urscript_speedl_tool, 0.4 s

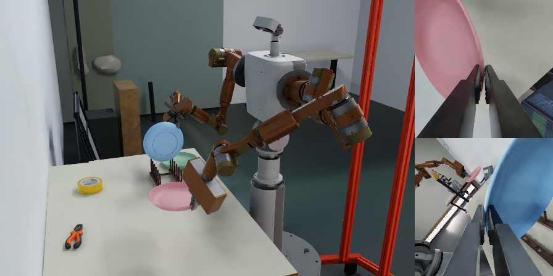R -141 624 1866, 4 31 -95, -74 65 18, 3. L -45 675 1210, -30 87 39, 53 49 -69, 3. Camera 906, 0 34 94, 100 0 0

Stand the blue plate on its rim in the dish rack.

speedl(in_tool([0.001, 0.014, -0.026, 0.03, 0.04, 0.16]), a=5) # right
rq_move(255) # right
speedl(in_tool([0.000, 0.000, 0.000, 0.00, 0.00, 0.00]), a=5) # left
rq_move(255) # left
